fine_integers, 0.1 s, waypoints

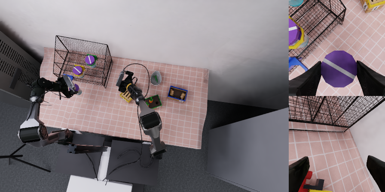R 434 -3 117, 61 53 -59, 79 -31 54, 99. L 291 275 197, 29 -35 -89, -76 -65 1, 59. Camera -6 -209 1212, 29 4 -96, 14 -99 1
43358,-332,11663,21010,18439,14197,9906,29083,27510,19667,26042,-12025,6231,5875

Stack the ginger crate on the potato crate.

47395,-7063,12172,20426,16999,11688,9980,30152,30831,22345,27824,-8736,7069,1752
